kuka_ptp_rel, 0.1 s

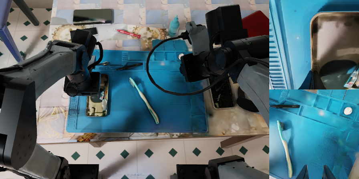R joints 11 74 60 -54 -12 -4, 281 -131 159, 33 28 -90, 33 -93 -17, 19. L joints -12 97 54 -47 -1 -12, 265 165 19, 0 2 -100, 0 -100 -2, 2. Camera 0 8 717, 37 0 -93, 0 -100 0

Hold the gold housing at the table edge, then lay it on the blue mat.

R: GRIP(19.7)
L: PTP_REL {A1 0.06, A2 -0.01, A3 -0.06, A4 0.14, A5 0.04, A6 0.07}
L: GRIP(0.0)
